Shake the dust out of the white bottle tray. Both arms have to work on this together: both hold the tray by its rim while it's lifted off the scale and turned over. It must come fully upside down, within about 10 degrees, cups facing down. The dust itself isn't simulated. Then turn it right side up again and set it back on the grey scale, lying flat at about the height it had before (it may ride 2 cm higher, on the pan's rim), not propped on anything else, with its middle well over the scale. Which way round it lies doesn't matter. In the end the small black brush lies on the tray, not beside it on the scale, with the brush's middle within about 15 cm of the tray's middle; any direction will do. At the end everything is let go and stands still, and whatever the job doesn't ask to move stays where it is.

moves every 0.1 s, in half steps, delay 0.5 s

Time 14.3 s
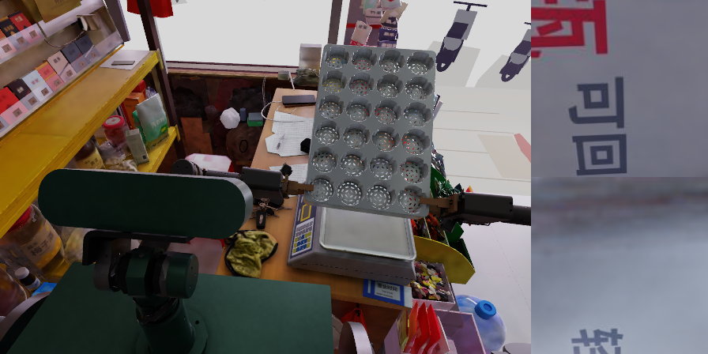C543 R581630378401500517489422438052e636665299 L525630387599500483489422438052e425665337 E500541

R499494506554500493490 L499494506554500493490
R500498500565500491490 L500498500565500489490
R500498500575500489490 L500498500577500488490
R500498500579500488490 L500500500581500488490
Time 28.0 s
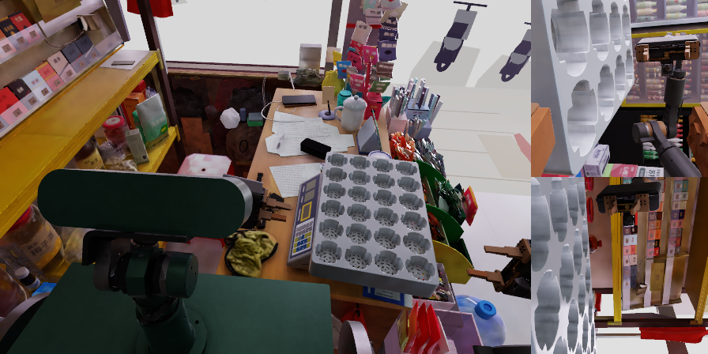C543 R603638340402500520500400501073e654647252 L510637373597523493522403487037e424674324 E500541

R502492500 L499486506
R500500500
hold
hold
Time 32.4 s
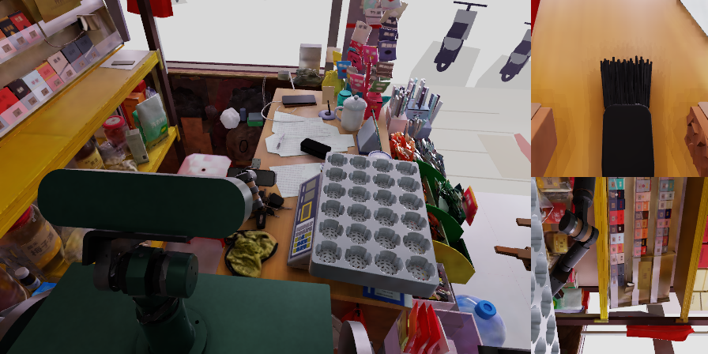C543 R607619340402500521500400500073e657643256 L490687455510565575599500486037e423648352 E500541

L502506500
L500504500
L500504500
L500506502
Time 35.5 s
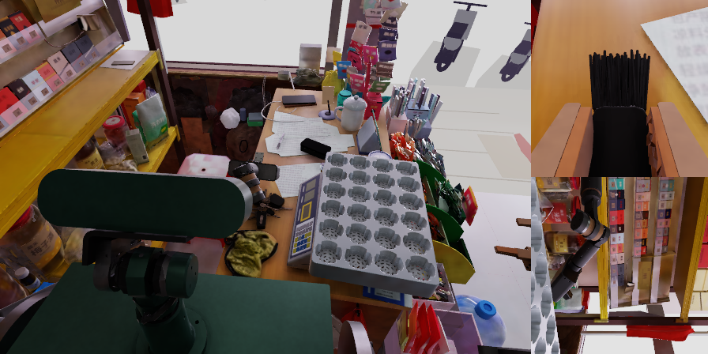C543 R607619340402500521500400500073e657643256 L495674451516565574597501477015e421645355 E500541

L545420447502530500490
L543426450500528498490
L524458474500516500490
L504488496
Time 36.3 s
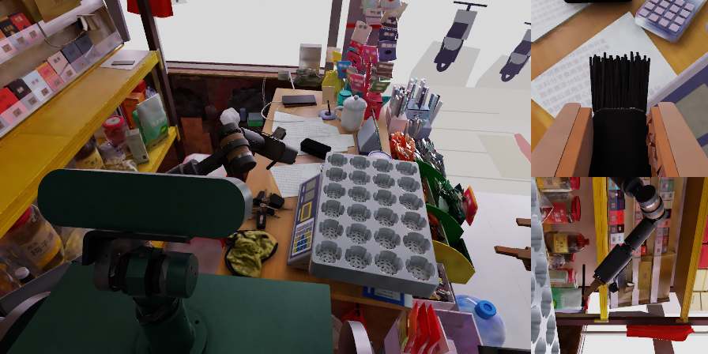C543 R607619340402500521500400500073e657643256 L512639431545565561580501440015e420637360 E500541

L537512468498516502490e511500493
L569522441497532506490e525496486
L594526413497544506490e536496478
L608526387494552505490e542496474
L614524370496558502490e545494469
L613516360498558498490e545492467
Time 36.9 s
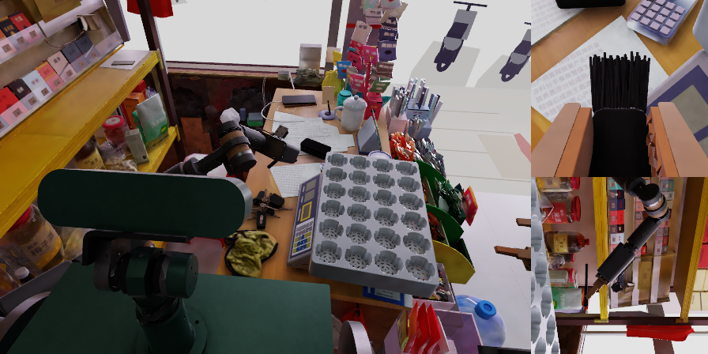C543 R607619340402500521500400500073e657643256 L513640429546566559578501438015e421636360 E500541

L601510360500556496490e543492468
L588504367499550494490e539492468
L571500385499540494490e533492471
L552498413501530494490e526494477
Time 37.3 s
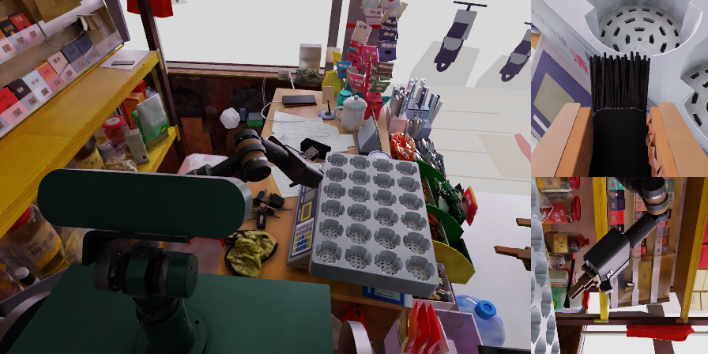C543 R607619340402500521500400500073e657643256 L537646405563569534546502411015e429635354 E500541

L529496449502518496490e515498487
L510498481500506498490e505500493
hold
hold
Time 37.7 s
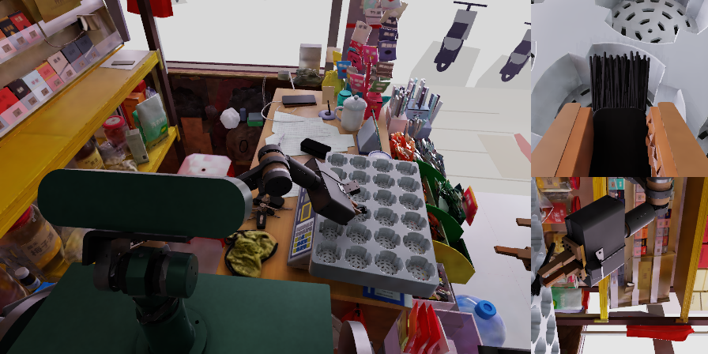C543 R607619340402500521500400500073e657643256 L555648379573567509512500401015e437634349 E500541

hold
hold
L500502500
L500504500
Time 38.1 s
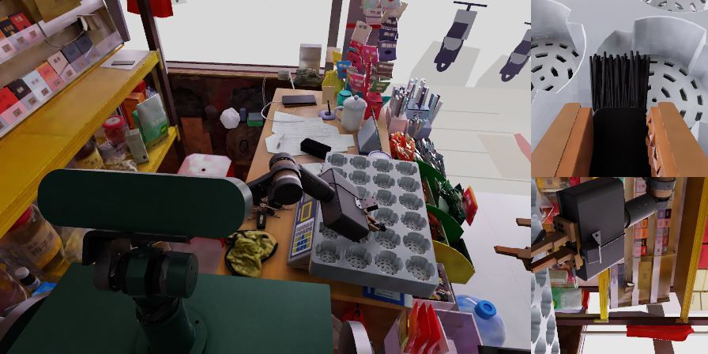C543 R607619340402500521500400500073e657643256 L561648369575566501501501400015e440633345 E500541

L500506500
L500506500
L500504500
L500504500
L500504500
L500504500
L500506500
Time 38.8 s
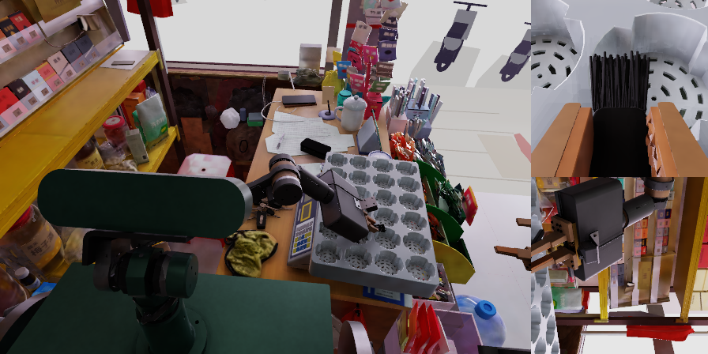C543 R607619340402500521500400500073e657643256 L561648369576565501501500400015e440634345 E500541

L500506500e495496507
L500506500e495494509
L498506502
hold
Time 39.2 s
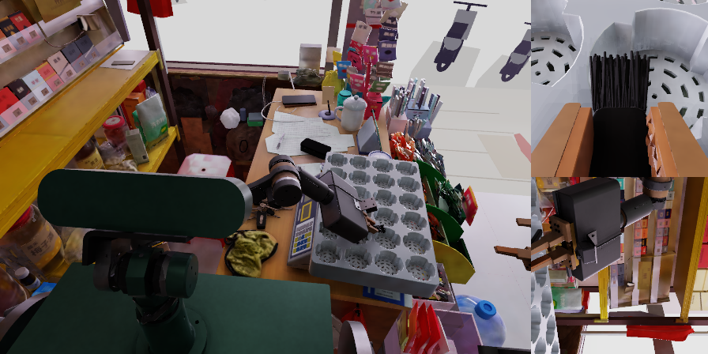C543 R607619340402500521500400500073e657643256 L561649369576565501501500400015e439634345 E500541

hold
hold
hold
L500500500500500500518
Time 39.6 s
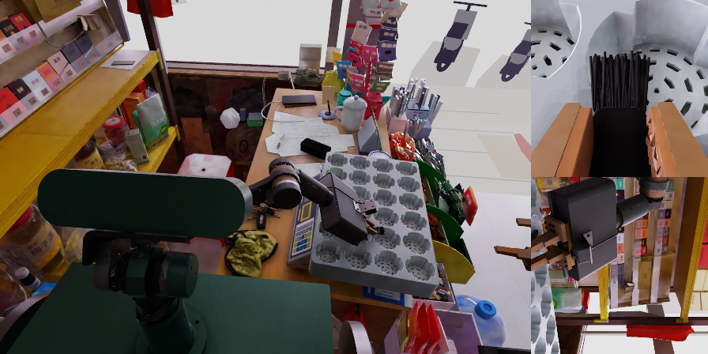C543 R607619340402500521500400500073e657643256 L561651369576565501501501400015e439634346 E500541

L500500500500500500518
L500500500500500500513
hold
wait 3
L500486500
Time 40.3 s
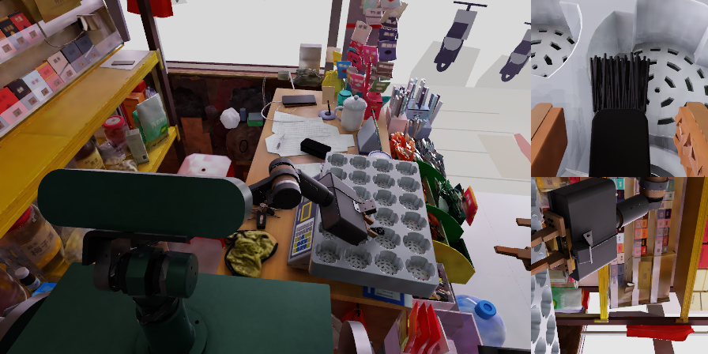C543 R607619340402500521500400500073e657643256 L561651369576565501501501400031e439634346 E500541

L500472500
L480450500500500500540
L460432502500500500540
L442424504502500500530
L426422503500500500519
L434430502500500500507
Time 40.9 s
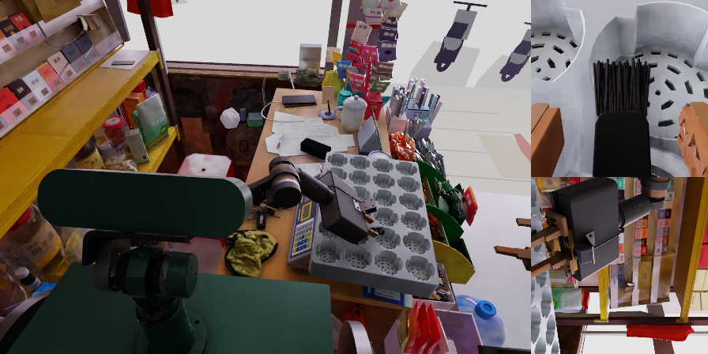C543 R607619340402500521500400500073e657643256 L561648369576565501501501400032e438633348 E500541

L446440505
L464460503
L478476500
L488490501
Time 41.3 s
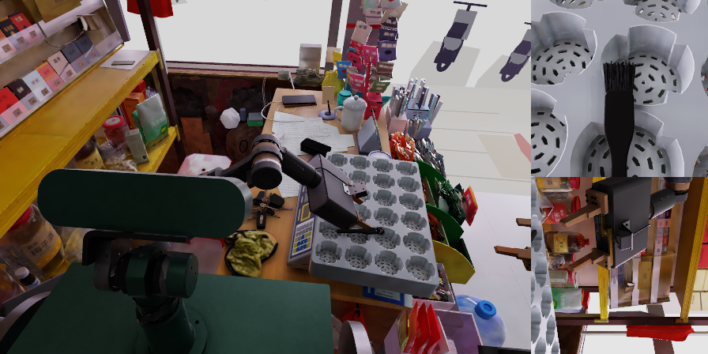C543 R607619340402500521500400500073e657643256 L549632368575566501500500400073e433629353 E500541

L498496500
hold
hold
hold
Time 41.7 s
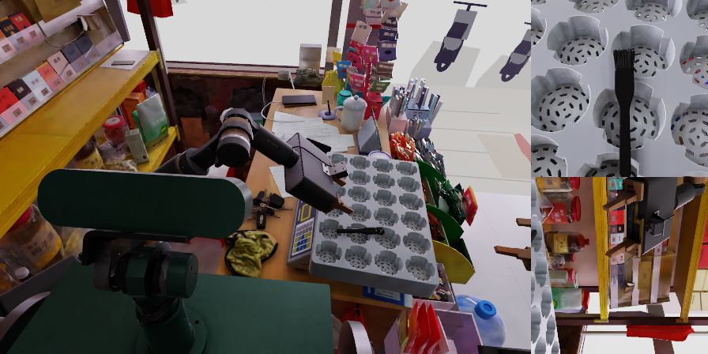C543 R607619340402500521500400500073e657643256 L540623369575566501501501400073e429626358 E500541

hold
hold
hold
hold
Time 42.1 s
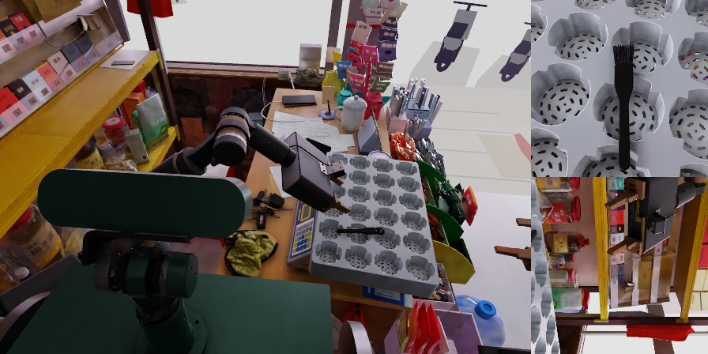C543 R607619340402500521500400500073e657643256 L540623369575566501501501400073e428626358 E500541

hold
hold
hold
hold
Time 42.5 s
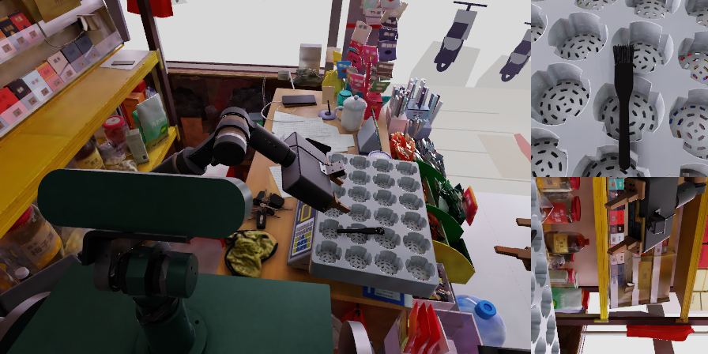C543 R607619340402500521500400500073e657643256 L540623369575566501501501400073e428626358 E500541

hold
hold
hold
hold
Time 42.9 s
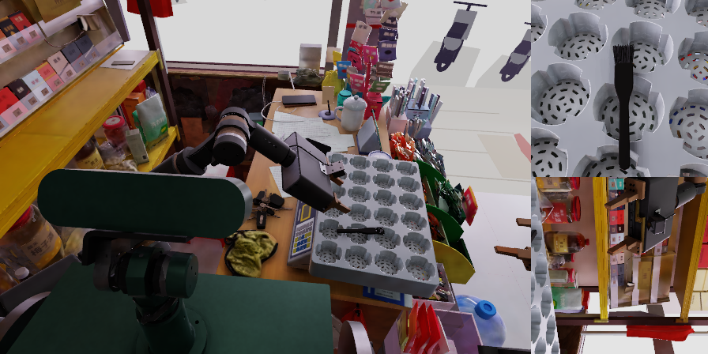C543 R607619340402500521500400500073e657643256 L540623369575566501501501400073e428626358 E500541

done
